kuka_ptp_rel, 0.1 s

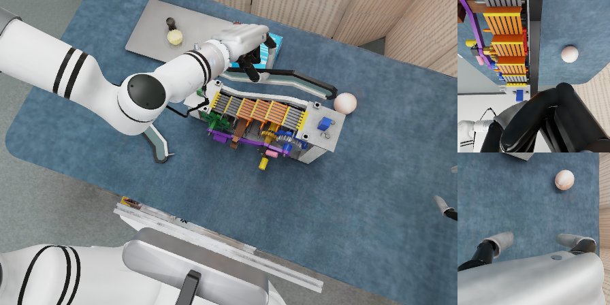R joints 26 -62 -25 -93 -70 102 6, 349 -407 219, 44 40 -81, 88 -1 47, 55, tips 2 90 132, -7 137 148, -14 81 85, -30 80 74, -46 82 66. L joints -73 -69 -31 -114 -10 58 41, 449 13 258, -7 -76 -64, 100 -8 0, 8, tips 6 100 114, 27 109 140, 22 86 74, 40 82 70, 57 84 62. Camera 138 -5 751, 24 8 -97, 33 -94 1

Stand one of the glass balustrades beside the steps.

R: GRIP(60.5)
L: PTP_REL {A1 0.29, A2 -0.49, A3 0.21, A4 0.25, A5 0.59, A6 0.03, A7 -0.09}
L: GRIP(0.0)
